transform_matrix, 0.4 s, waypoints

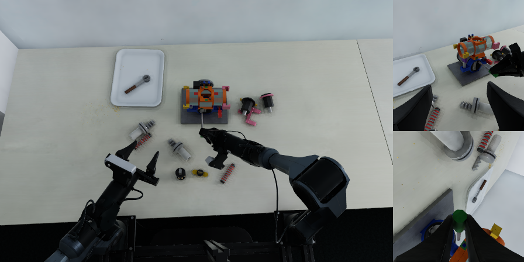R 310 -4 96, 51 68 -53, 3 60 80, 14. L 220 177 210, 86 -46 -23, -47 -88 1, 73. Camera -5 42 993, 34 -2 -94, -3 -100 1
right matrix: -0.857 0.030 0.514 0.310 0.427 0.600 0.677 -0.004 -0.288 0.800 -0.527 0.096; gripper: 0.014
left matrix: 0.205 -0.467 0.860 0.220 -0.102 -0.884 -0.455 0.177 0.973 0.005 -0.229 0.210; gripper: 0.073

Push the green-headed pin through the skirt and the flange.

right matrix: -0.853 0.018 0.521 0.312 0.430 0.589 0.684 -0.004 -0.295 0.808 -0.510 0.103; gripper: 0.000
left matrix: 0.208 -0.466 0.860 0.220 -0.103 -0.885 -0.455 0.177 0.973 0.006 -0.232 0.210
